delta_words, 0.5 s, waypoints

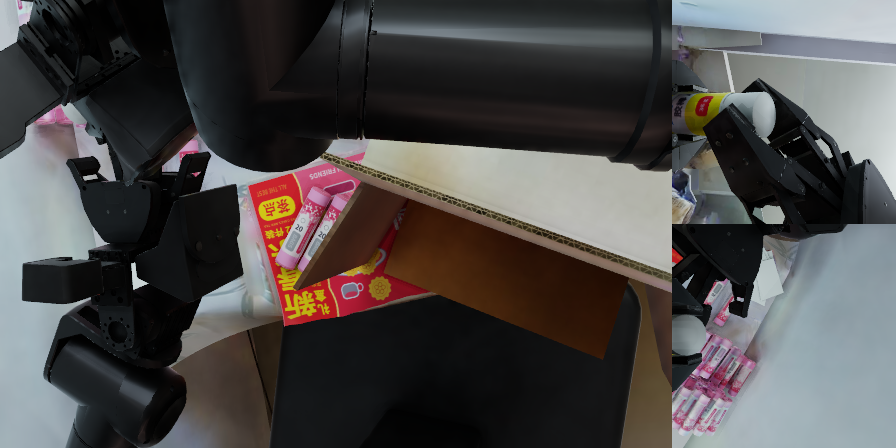R -361 460 73, -70 70 -16, -52 -34 79, 28. L -358 511 98, -3 -14 99, 100 -5 2, 29. Camera 867, -31 95 -5, 95 31 0

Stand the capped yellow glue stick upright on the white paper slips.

R up 1 away 2 tipaway 0 open 22 L right 0 tipaway 0 close 17
